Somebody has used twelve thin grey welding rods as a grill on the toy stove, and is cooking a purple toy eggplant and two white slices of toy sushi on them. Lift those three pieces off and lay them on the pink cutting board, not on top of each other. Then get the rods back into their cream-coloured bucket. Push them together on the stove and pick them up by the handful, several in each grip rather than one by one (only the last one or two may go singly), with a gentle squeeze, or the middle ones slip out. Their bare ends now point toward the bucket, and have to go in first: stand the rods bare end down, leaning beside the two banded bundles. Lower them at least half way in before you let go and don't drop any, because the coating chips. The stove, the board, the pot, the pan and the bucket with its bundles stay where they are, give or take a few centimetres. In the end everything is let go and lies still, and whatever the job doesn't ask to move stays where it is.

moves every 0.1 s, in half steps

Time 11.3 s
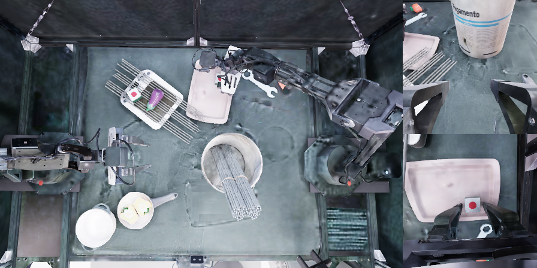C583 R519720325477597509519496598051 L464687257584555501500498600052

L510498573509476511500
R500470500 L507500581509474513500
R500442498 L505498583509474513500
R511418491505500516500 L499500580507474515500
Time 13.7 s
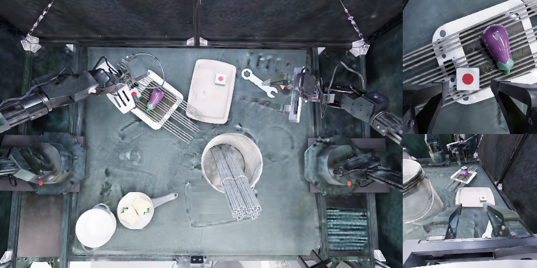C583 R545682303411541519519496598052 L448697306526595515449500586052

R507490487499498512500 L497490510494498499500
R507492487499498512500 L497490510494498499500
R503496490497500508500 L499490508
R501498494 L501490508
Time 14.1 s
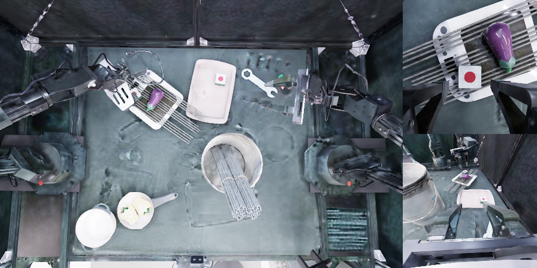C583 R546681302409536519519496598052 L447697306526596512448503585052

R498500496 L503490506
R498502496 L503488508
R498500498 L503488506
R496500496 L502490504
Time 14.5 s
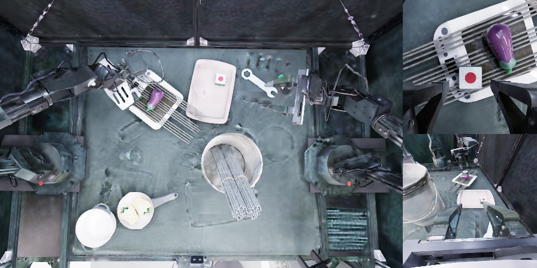C583 R546680301409536519519496598052 L447697307526596512448503585052

L502492504
L502494502
R498504498 L500496500
R498502498 L502496500
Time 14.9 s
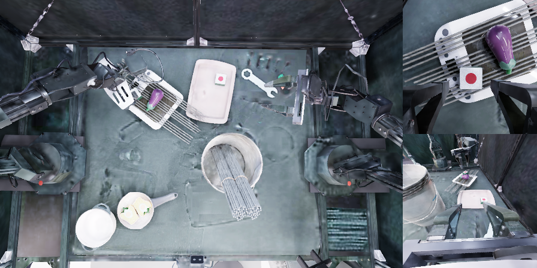C583 R546681301408535519519497598052 L447696307526596512448503585052

hold
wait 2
L500518500
L502534500
L498546498
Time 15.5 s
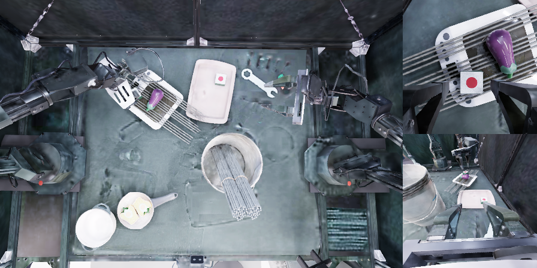C583 R546681301408536519519497598052 L448698308528595514448503585052

L497548494
L495544493
L493538491
L493534491
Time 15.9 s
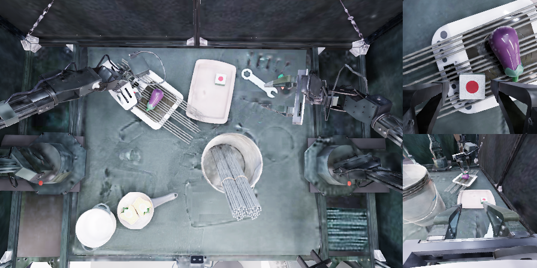C583 R546681301408536519519498598052 L448702308528595514448503585052

L493534491
L493534491
L493534491
L493528489
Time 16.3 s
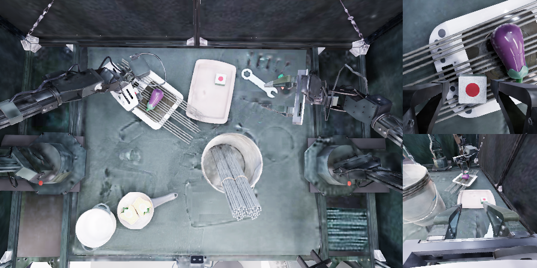C583 R546681301408536518519498598052 L448705309528595514448503585052

L493520491
L491518489
L493516489
L493516489
L493516489
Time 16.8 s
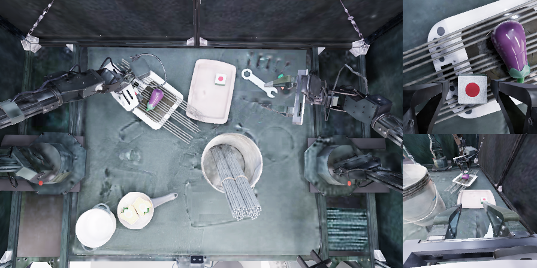C583 R546681301408536518519498598052 L448707308527595514448503585052

L495510492
L496506496
L498504498
L500504498
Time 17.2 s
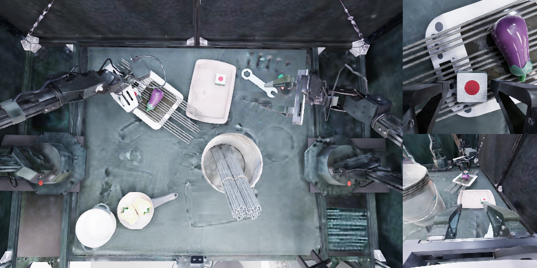C583 R546681301408536518519498598052 L447708308527596513448503585052

hold
hold
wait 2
L500500500500500500494
L500500500500500500494
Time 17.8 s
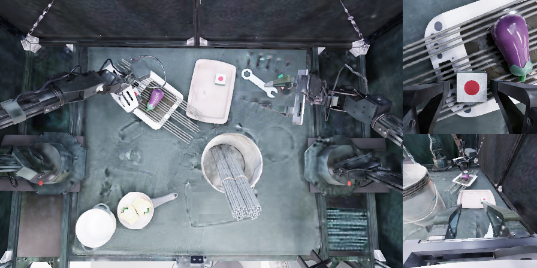C583 R546681301408536518519498598052 L447708308526596513448503585049

L500500500500500500488
L500500500500500500488
L500500500500500500488
L500500500500500500488
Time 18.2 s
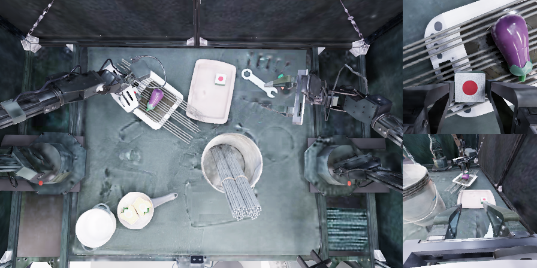C583 R546681301408536518519498598052 L447708308526596513448503585036

L500500500500500500488
L500500500500500500494
L500500500500500500494
L500470500500500500494
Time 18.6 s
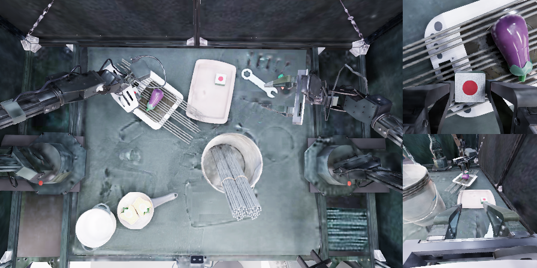C583 R546681301408536518519498598052 L447708307526596512448503585036

L502438500500500500504
L531404511502510498500
L560386523504518496500
L580394531504526496500
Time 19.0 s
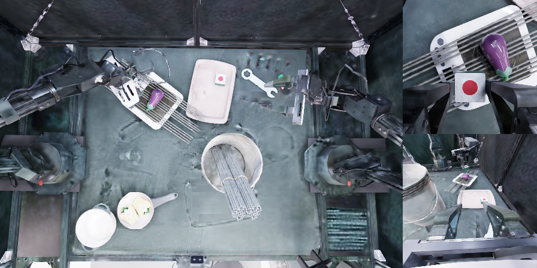C583 R546681301408536518519498598052 L453694309526596510454503589036

L586410532502528498500
L586444530500528498500
L582466529502528498500
L582488529502528498500
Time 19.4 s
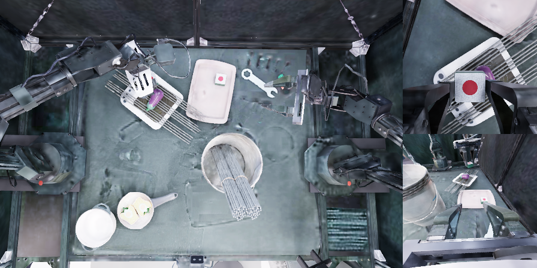C583 R546681301408536518519498598052 L466687313527596505471503596036

L580498527502526496500
L578508527500524496500
L578512527500524496500
L576516527502524496500
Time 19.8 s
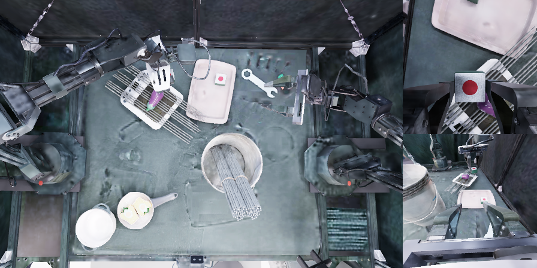C583 R546681301408536518519498598052 L479691318527596500487504599036

L574520525502524496500
L574520525502524496500
L572522524502524496500
L574520527502522496500
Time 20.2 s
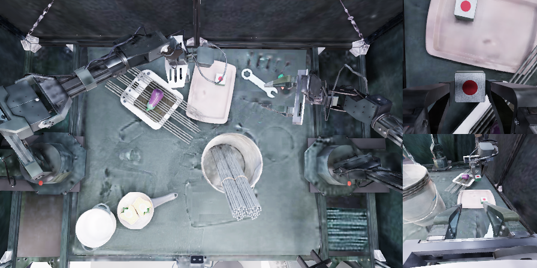C583 R546681301408536518519498598052 L491699322527596496502504600036

L574520527502522496500
L572520524500522496500
L568520522503522494500
L547504516503514494500
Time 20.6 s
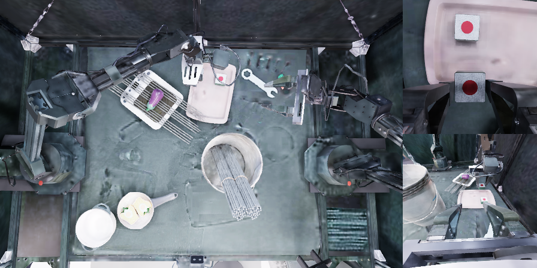C583 R546681301408536518519498598052 L501707325526596492516504599036

L535504511503508494500
L529508511503506494500
L525512510503506494500
L521502512503506494500
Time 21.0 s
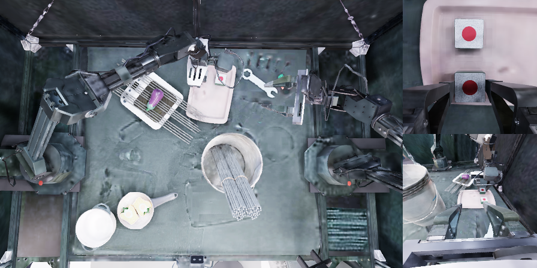C583 R546681301408536518519498598052 L505713326525596490520505598036

L517498508503502494500
L513494507503500494500
L511492507503500494500
L510492505503500494500
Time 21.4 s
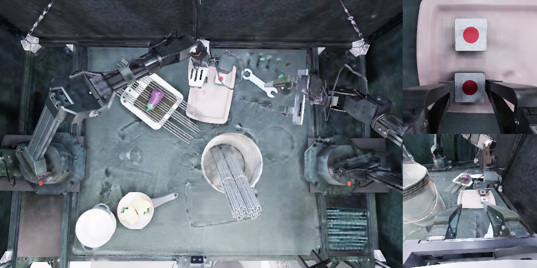C583 R546681301408536518519498598052 L506716327526596490520504598036

L510494505503500494500
L508496505
L504502502
hold
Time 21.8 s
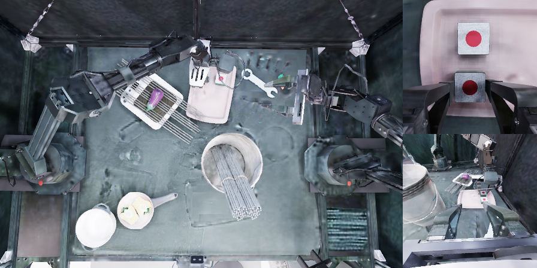C583 R546681301408536518519498598052 L507716327528596491521503598036

hold
hold
hold
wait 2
L498500500500500500517
